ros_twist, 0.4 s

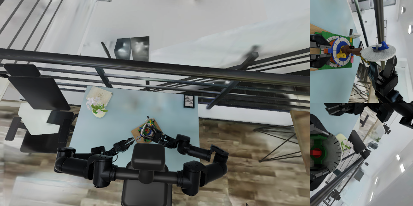R 286 40 292, 38 92 -6, 76 -27 59, 68. L 222 151 182, 62 -74 -25, -76 -64 1, 12. Camera 72 -22 1427, 37 1 -93, 8 -100 2

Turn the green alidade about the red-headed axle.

right_twist: {linear: {x: 0.000, y: 0.000, z: -0.001}, angular: {x: 0.00, y: 0.00, z: 0.00}}
right_gripper: {position: 0.080}
left_twist: {linear: {x: 0.000, y: 0.000, z: 0.000}, angular: {x: 0.00, y: 0.00, z: 0.00}}
left_gripper: {position: 0.012}
